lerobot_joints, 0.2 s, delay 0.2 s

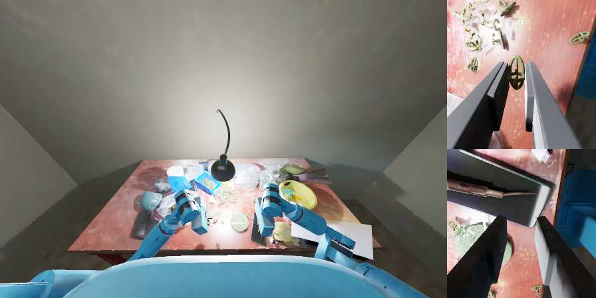R joints 135 -89 30 98 43 -116 -16, 370 -184 102, 1 -1 -100, -100 0 -1, 24. L joints -102 -104 145 -110 -2 113 24, 396 95 100, 15 -22 -96, -98 -17 -12, 13. Torso joints 291. Base. Camera 53 0 798, 83 0 -55, 0 -100 -1
{"right_j1.pos": 134.9, "right_j2.pos": -89.3, "right_j3.pos": 29.5, "right_j4.pos": 98.4, "right_j5.pos": 43.0, "right_j6.pos": -116.4, "right_j7.pos": -16.5, "right_grip.pos": 33, "left_j1.pos": -101.6, "left_j2.pos": -103.6, "left_j3.pos": 145.2, "left_j4.pos": -110.4, "left_j5.pos": -1.7, "left_j6.pos": 112.7, "left_j7.pos": 23.7, "left_grip.pos": 18, "t1.pos": 290.6, "forward.pos": 0.0, "left.pos": 0.0, "turn_left.pos": 0.0}

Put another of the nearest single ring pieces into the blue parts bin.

{"right_j1.pos": 134.9, "right_j2.pos": -89.3, "right_j3.pos": 29.5, "right_j4.pos": 98.4, "right_j5.pos": 43.0, "right_j6.pos": -116.4, "right_j7.pos": -16.5, "right_grip.pos": 33, "left_j1.pos": -104.6, "left_j2.pos": -102.9, "left_j3.pos": 133.4, "left_j4.pos": -103.7, "left_j5.pos": 0.6, "left_j6.pos": 95.7, "left_j7.pos": 7.0, "left_grip.pos": 8, "t1.pos": 290.6, "forward.pos": 0.0, "left.pos": 0.0, "turn_left.pos": 0.0}
